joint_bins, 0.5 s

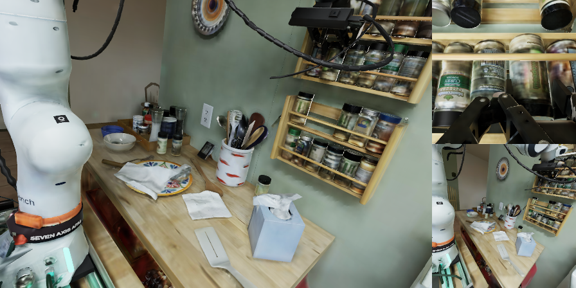R joints 2 -5 -25 -96 21 133 -33, 655 -231 566, 71 0 -71, 0 100 0, 50. Camera -81 -524 514, 69 63 -37, 71 -68 17

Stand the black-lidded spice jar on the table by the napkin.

128 131 128 130 129 128 128 148
